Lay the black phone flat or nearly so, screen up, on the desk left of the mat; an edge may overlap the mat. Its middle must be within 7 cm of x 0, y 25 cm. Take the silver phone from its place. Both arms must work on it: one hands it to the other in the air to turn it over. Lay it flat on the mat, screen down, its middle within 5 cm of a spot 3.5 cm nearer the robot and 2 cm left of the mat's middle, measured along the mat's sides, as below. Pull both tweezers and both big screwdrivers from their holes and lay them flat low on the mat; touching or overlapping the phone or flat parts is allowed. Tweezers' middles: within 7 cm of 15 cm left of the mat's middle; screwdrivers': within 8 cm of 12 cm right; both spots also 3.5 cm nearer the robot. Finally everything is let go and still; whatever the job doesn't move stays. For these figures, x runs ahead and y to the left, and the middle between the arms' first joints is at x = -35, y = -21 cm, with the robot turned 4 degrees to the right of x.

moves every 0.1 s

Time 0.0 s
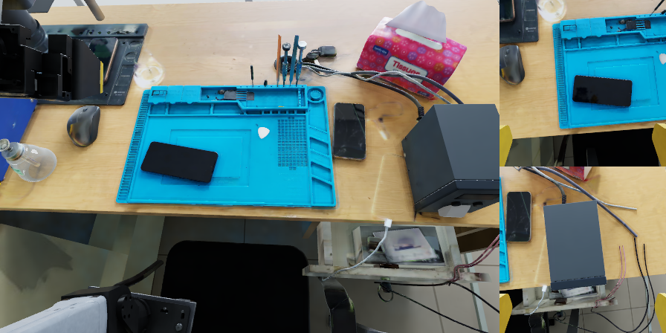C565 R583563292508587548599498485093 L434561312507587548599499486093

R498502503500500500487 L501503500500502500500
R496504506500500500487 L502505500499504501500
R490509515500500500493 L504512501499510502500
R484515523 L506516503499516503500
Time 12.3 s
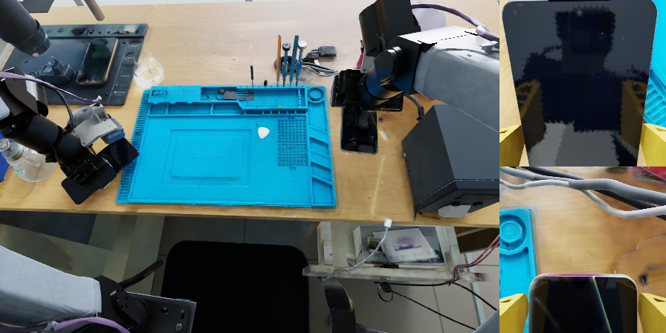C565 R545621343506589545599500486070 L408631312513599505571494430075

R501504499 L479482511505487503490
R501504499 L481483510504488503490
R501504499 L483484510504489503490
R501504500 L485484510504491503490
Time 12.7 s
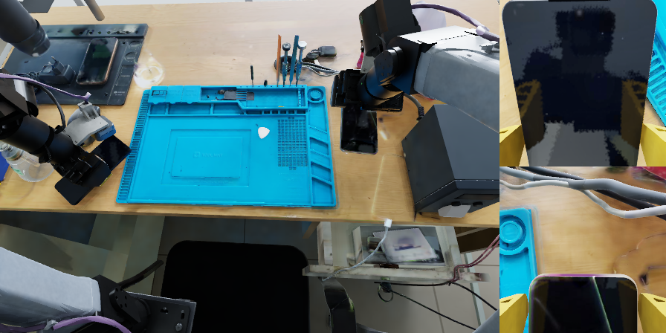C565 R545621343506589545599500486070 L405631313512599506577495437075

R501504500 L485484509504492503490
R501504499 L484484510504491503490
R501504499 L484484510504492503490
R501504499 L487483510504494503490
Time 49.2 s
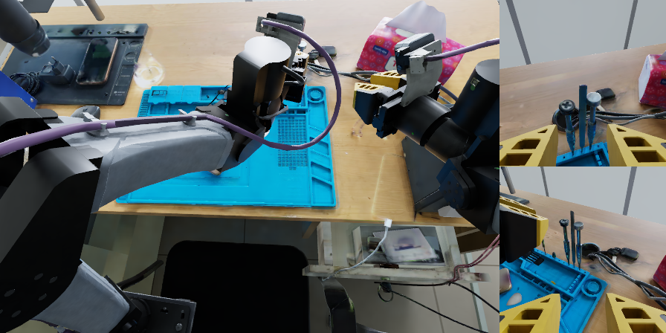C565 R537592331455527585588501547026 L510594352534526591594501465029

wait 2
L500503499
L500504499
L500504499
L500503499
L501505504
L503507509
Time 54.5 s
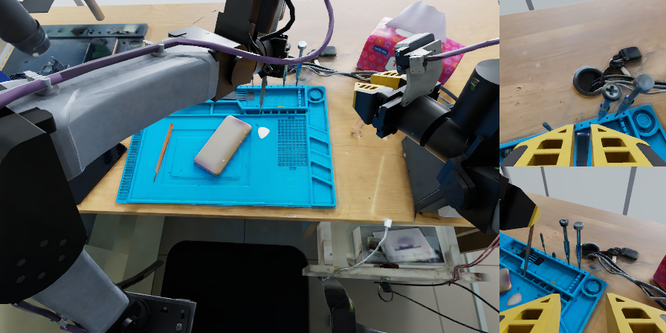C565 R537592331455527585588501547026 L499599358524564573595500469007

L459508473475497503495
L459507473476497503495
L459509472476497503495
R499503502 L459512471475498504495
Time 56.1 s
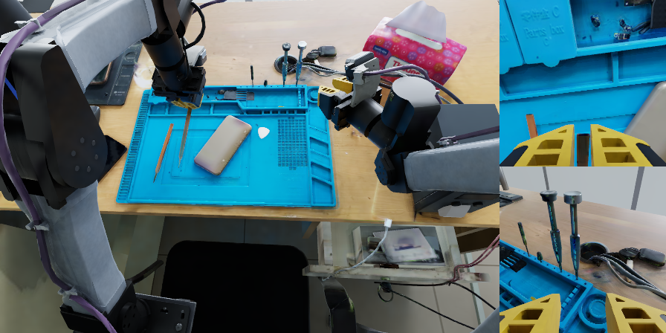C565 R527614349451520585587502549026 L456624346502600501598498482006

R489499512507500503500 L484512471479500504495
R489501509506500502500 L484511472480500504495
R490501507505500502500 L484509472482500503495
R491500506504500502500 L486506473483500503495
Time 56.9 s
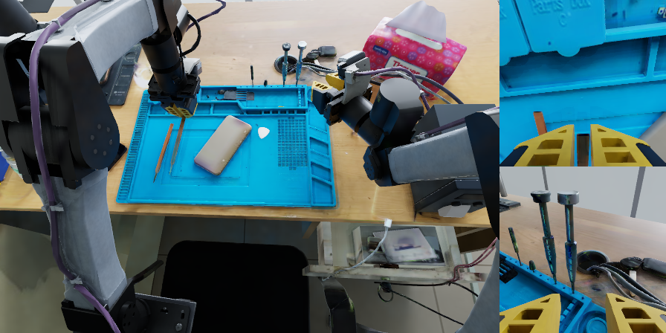C565 R525616354451514586587501549026 L452629343500599486599498483006

R492500501 L490503475486500503495
R493498500 L491500477488500503495
R493498500 L492499478489500503495
R493498500 L492500478489500503495
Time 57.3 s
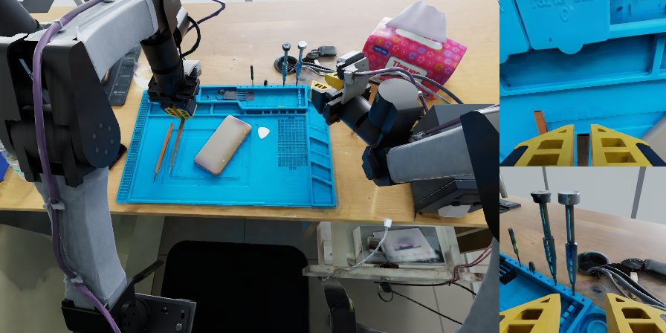C565 R524616355451513586587501550026 L452629343500599485599498483006

R494499500 L492500478489500502495
R497500500 L493500479489500502495
L494500483491500502495
L496499487493500502495
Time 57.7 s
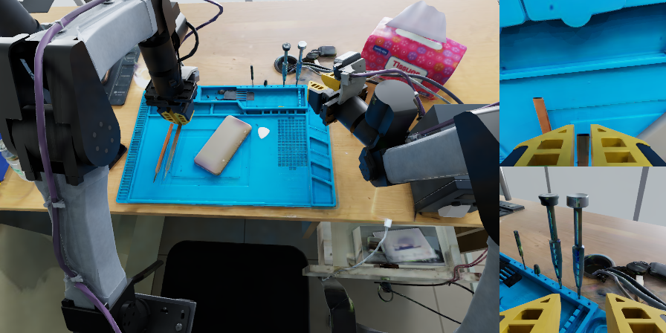C565 R523616355450512586586501550026 L450630339499597477599497484006

L498498492496500502495
L499498496
hold
hold
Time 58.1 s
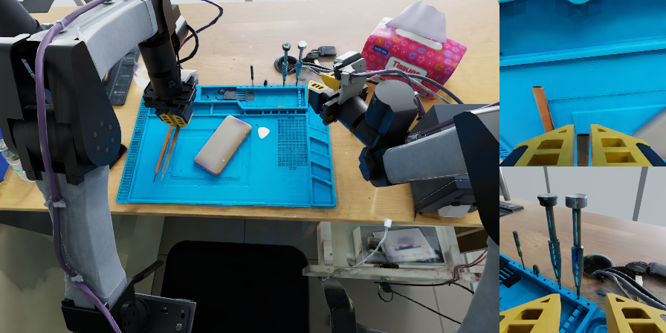C565 R523616355450512586587501550026 L449629337497597475599498483006

hold
hold
R497501504 L501502501
R494501507 L501503501
R488503515 L501507501
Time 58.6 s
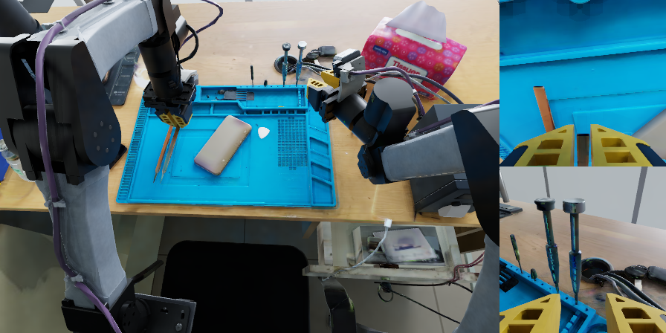C565 R522615357450510586587500550026 L449629337497597475599498483007

R484505518 L501510501
R484508518 L501512501
R487511515495501499500 L501514501
R491513512495501499500 L501516501
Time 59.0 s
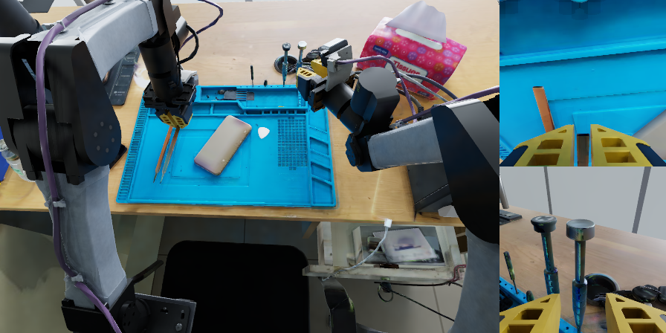C565 R517614363450508586586499550026 L449630337497597474599498483007

R493514510495501499500 L501516502
R494514508494501499500 L501516502
R495513506494500499500 L501514503
R495511505495500499500 L501513502
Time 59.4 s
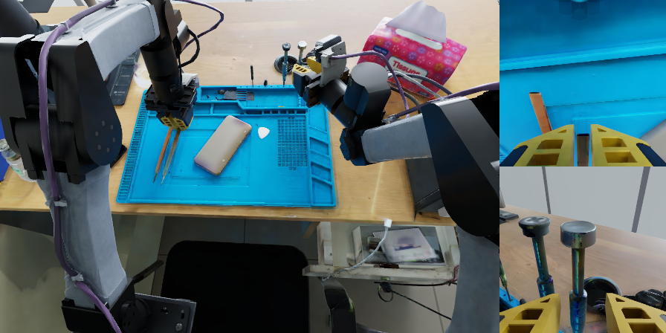C565 R516615366451508587587500550026 L449632337497596474599498483007

R495511505496500499500 L501513503
R495512505495500499500 L501514502
R495512504495500499500 L501514503
R496511502495500499500 L501513502
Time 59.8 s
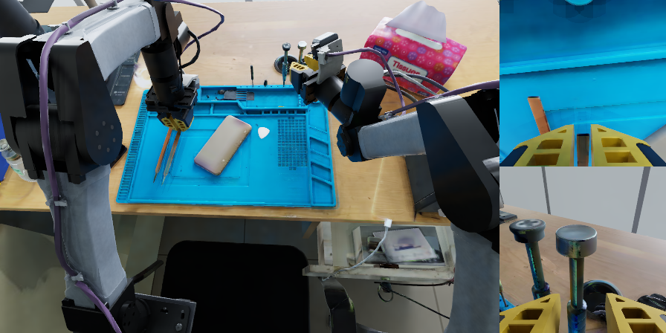C565 R515615368451509587587500549026 L449633337497596474599498483007

R497510500496500499500 L501511503
R498511499495500499500 L501510502
R498510499496500499500 L501510502
R499510499496500499500 L501510502
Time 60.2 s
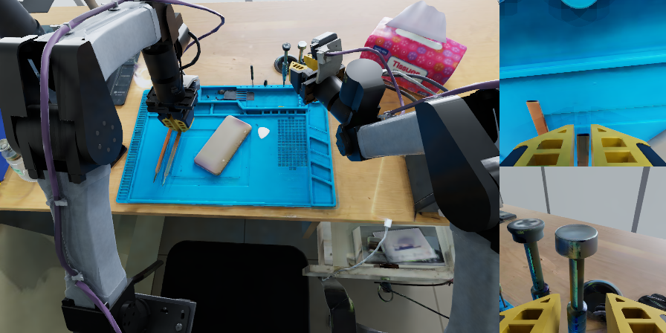C565 R514616368451509587587500549026 L449634337497597474599498483007

R499509499496499499500 L501508502
R499508499496499499500 L501505503
R499506499 L501503502
R499503499
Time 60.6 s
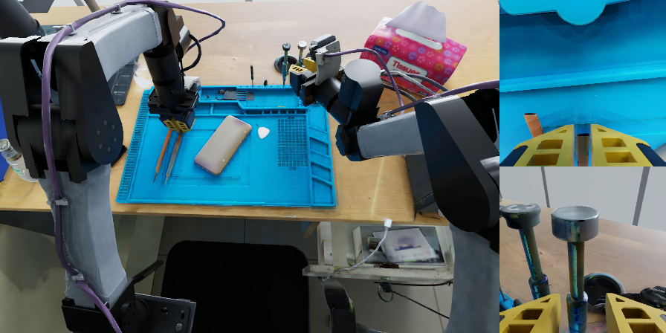C565 R514618368451512586587501549026 L449635337497597475599499483007

hold
hold
hold
R499498500
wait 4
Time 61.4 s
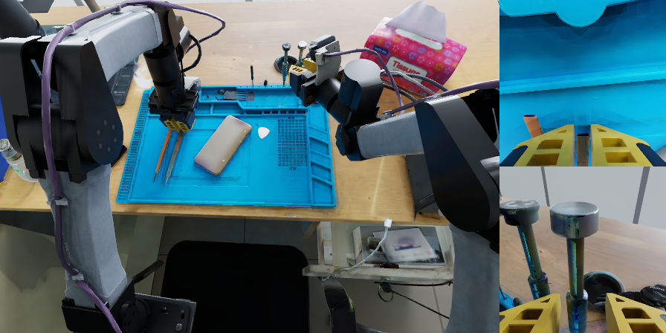C565 R514618368451513586587501549026 L449635337497597475599499483007

R499499499501500500474 L500499499500500500517
R498499499501500500474 L500499499500500500517
R499498499501501500490 L500499499500500500513
R500498500501501500491
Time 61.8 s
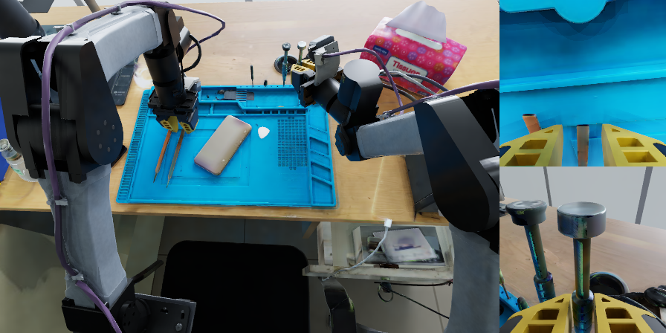C565 R514618368450513586586501550010 L449636337497597475599499483022

R500495500501501500491 L500495500
R500492500 L500491500
R500484500 L496478497502500499500
R500476499 L493466494504500499500
R500469499 L487454488508500498500
R500463498500501500491 L481443483511500498500
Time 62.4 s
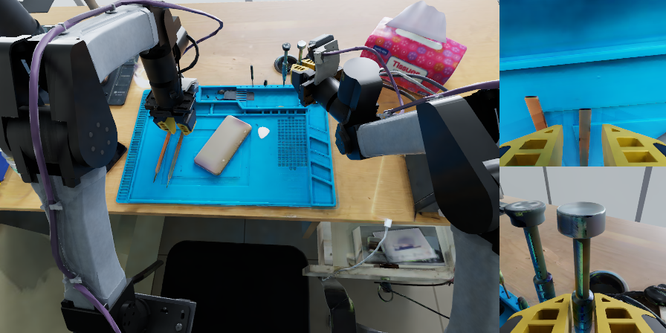C565 R514618368450515585587502550010 L448632334498597475599498484022

R500460498 L480443486513501498500
R503460492499502500491 L480446490516502497540
R506463487496503499491 L480452489516503498540
R509470483493504498491 L480457489516503498540
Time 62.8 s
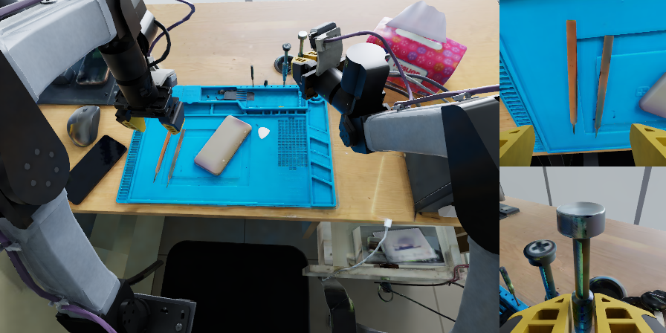C565 R514611366451519585587503549010 L441619327500599484599498485066

R509483476488506497491 L479454491518503498532
R508495472483507495491 L479453492519503498523
R507501474484506496491 L483460495517503498508
R506505470481507495491 L487466498515503498500
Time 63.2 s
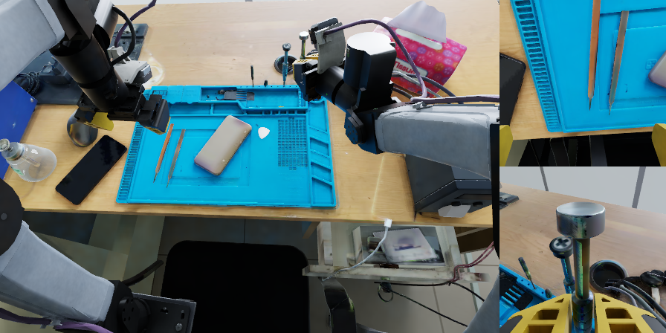C565 R514609360455532583589506546010 L435608322501600496599499486093

R506509467479509494491 L491473500513503498500
R506511461475510493491 L495480502511503498500
R505511459474510493491 L497483505510503499500
R507512458474511492491 L500484507509503499500
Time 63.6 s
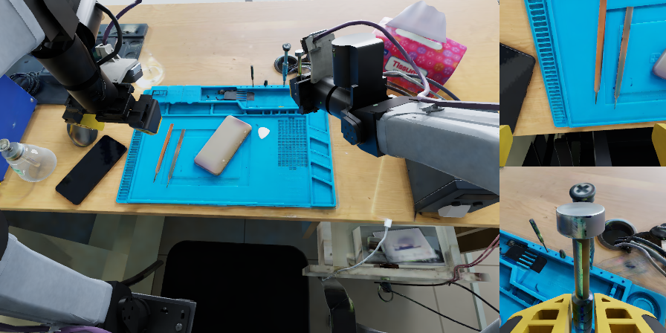C565 R513614350462554575592511539010 L433606321501600499599499485093

R509512460474511492491 L500485508509502498500
R508508462474511492491 L500485507508502498500
R508503463475511492491 L500485507508502498500
R508502463475511492491 L501486506508502498500
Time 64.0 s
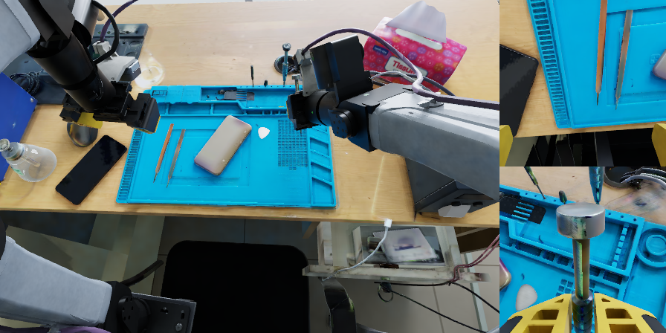C565 R512620339472575560595513529010 L432604321501600501599500484093

R509503461475511492491 L502489506506501498500
R509505460474511491491 L502494505504501499500
R510509460473511491491 L502499503
R510514461471511490491 L501500503
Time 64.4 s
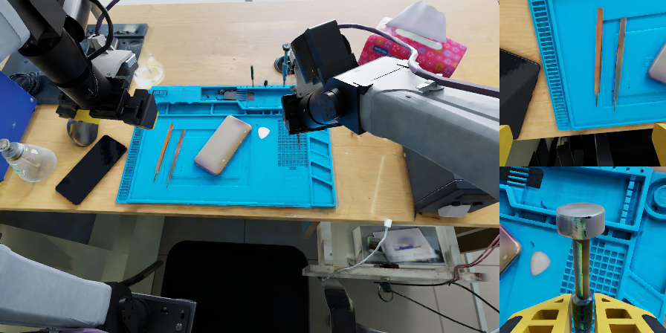C565 R511619331480587544597513518010 L433602322502600505598499483093

R511522461469511489491
R513525461468511488491
R514523461468510488491
R513519463468509488491
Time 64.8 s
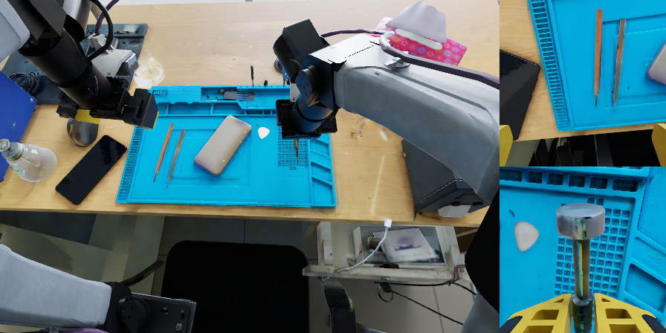C565 R511625325489597522599509507010 L433602322502600506598499483093

R512516464468509489491
R511517465470508490491
R511518463472507491491
R511519465477505493491
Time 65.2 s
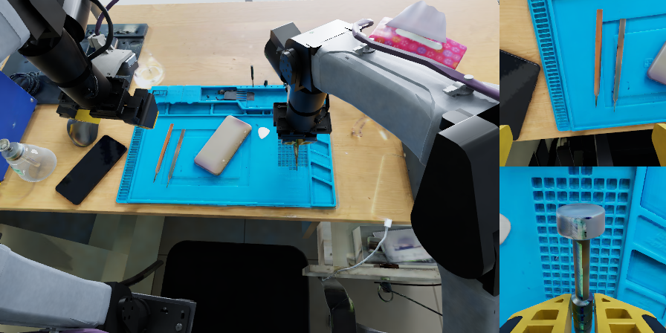C565 R512630322497600502600503499010 L433602322502600506598499483093

R509518470482504495491
R508515475487502496491
R507512479490502497491
R507510481491501497491
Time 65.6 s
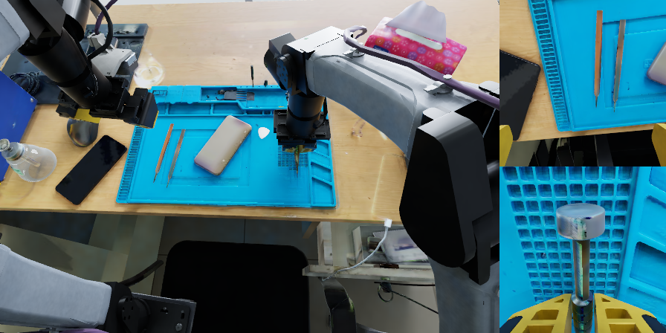C565 R512633320499600496600501497010 L433602322502600506598499483093

R507510481491501497491
R507510481491501498491
R507509481491501498491
R507508482492501498516
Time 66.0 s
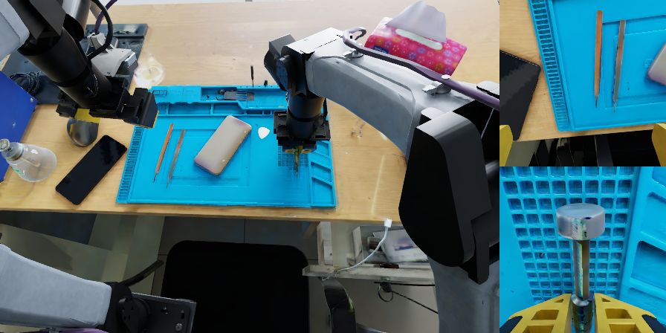C565 R512634319499600496600501496011 L433602322502600506598499483093

R507508483492501497516
R507508483492501497513
R506506485493501498500
R505504486494500498500
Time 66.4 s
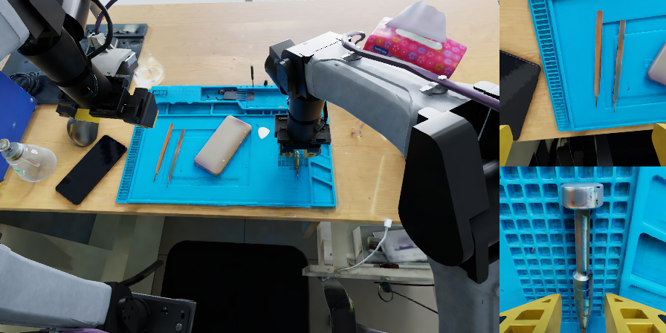C565 R513635317499600492600500496024 L433602322502600506598499483093

R504502490495500498500
R503495495
R501488498500500499500
R500479506506499501500
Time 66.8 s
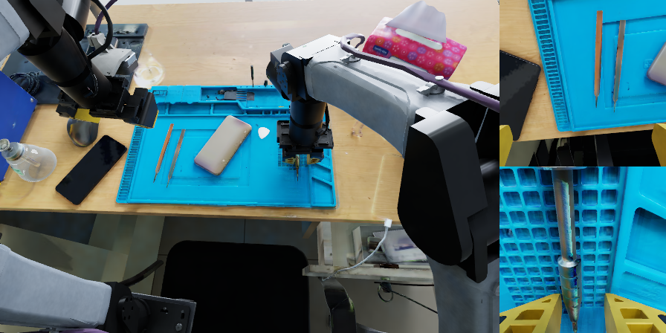C565 R514636314501599487600498496024 L433602322502600506598499483093

R498470513512498502500
R497466520521496504500
R496462527528495505500
R495460534535494506500
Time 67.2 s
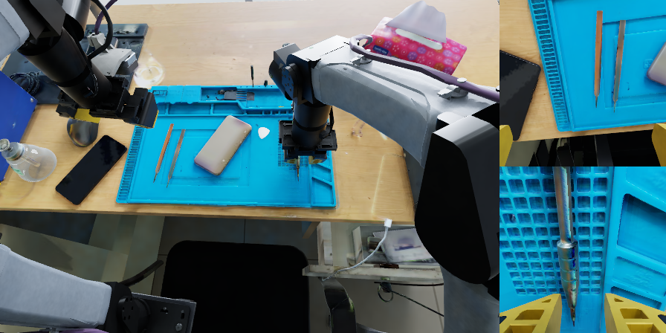C565 R515633313500600495600500496024 L433602322502600506598499483093

R493461543539493506500
R493463547541492506500
R492463549542492505500
R492461551543492505500
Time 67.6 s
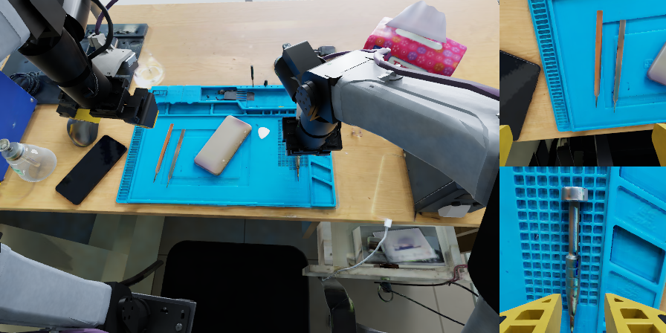C565 R515630318496598519600504502024 L433602322502600506598499483093

R491456552544492506500
R490452553545492506500
R490448554546493506500
R490445554546493506500
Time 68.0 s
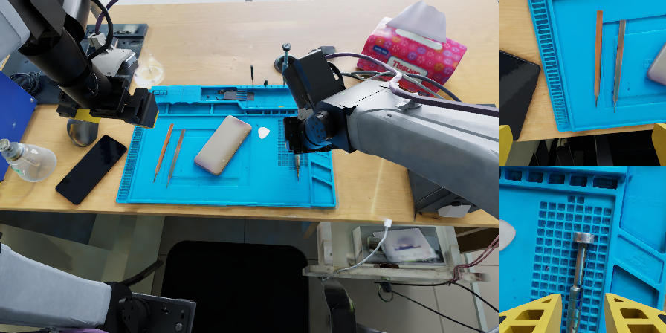C565 R515629325490590543599507510024 L433602322502600506598499483093

R490443554547494507500
R491440553547494507500
R493441547540497506500
R494436547541497506500
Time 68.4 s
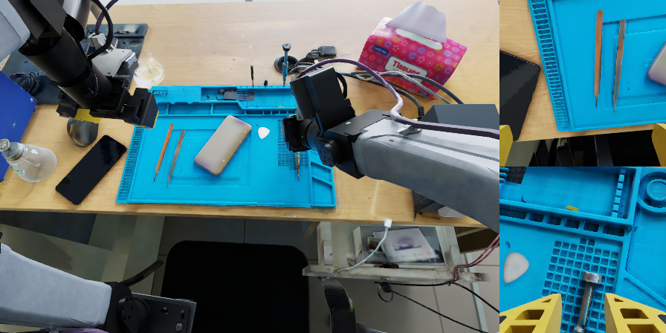C565 R513628331483578560598507518024 L433602322502600506598499483093

R495438540535498506500
R498440539537498506500
R500439541540498506500
R500444545544498507505
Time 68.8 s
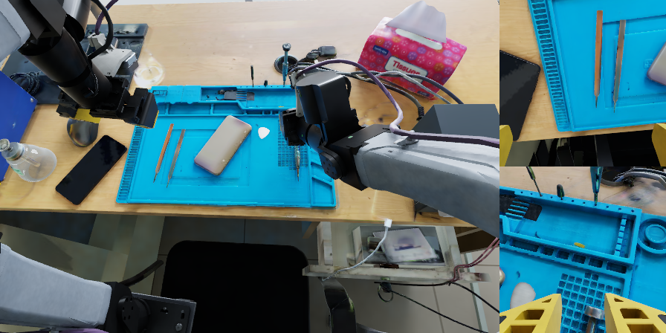C565 R511623338477562575597507524025 L433602322502600506598499483093

R500450546546497508505
R499456539538498506500
R499461532533498506500
R498457529532498506500
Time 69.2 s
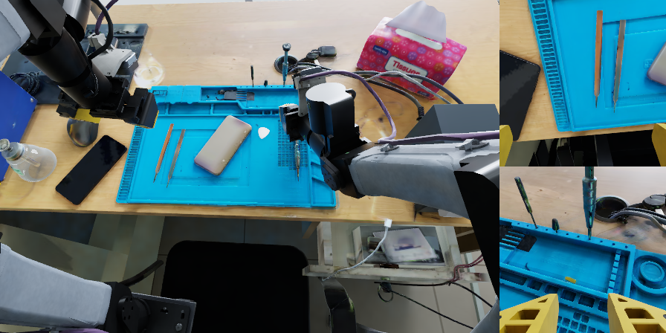C565 R511623345474544586596504527029 L433602322502600506598499483093

R498458527531498506500
R500465523527499505500
R501466520525499504500
R501462517523499504500
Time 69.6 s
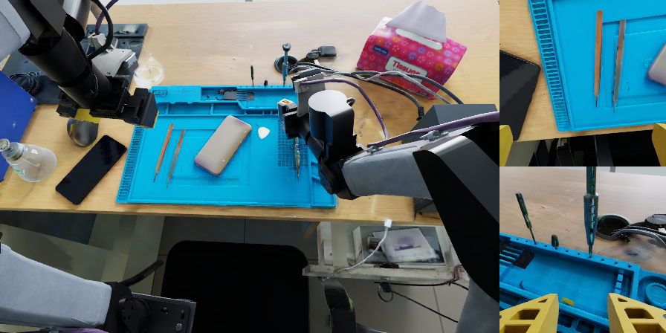C565 R511625349472534590596503529029 L433602322502600506598499483093

R502462517523499504500
R502463516522499504500
R502466516522499504500
R502466515520500503500
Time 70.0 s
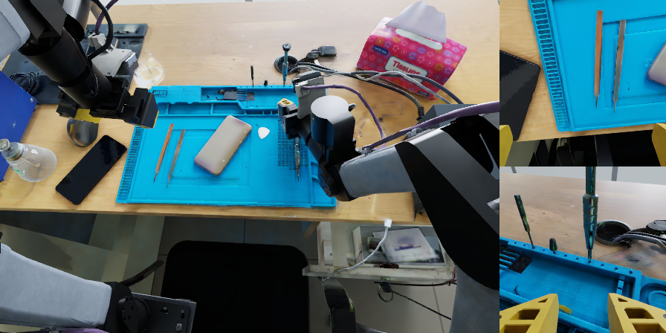C565 R511626351470528591595502530029 L433602322502600506598499483093

R502462513519500503500
R501457513518500503500
R502456513518500504500
R502459512517501503500
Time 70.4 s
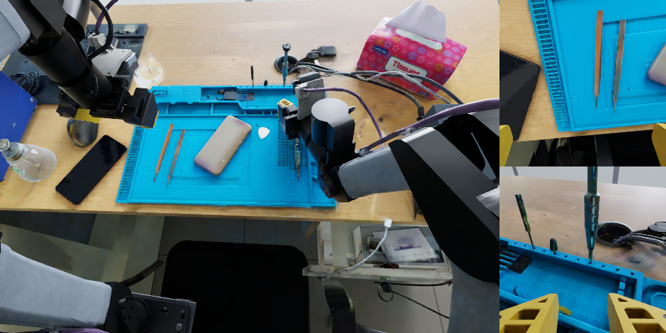C565 R510626351470527591595502531029 L433602322502600506598499483093

R502460512516501503500
R502463511515501503500
R501468509513501503500
R500474506510501503500
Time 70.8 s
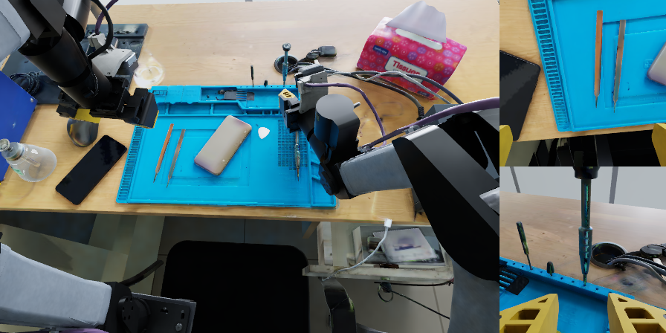C565 R511620354470518594595500531029 L433602322502600506598499483093

R500481503507500502500
R500488501504500502500
R500492501
R500495500
